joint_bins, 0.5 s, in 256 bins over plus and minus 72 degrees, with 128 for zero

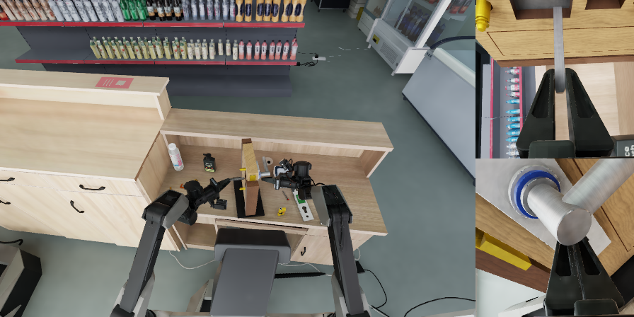R joints 10 141 -91 -29 61 8, 514 -103 204, 28 94 -20, 76 -34 -55, 0. L joints -20 141 -63 -79 -31 96, 492 60 217, 62 -78 -4, -3 3 -100, 8. Camera -59 5 1013, 65 1 -76, 1 -100 0

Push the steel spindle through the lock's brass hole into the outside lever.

128 128 128 128 128 128 0 128 128 128 128 129 128 0
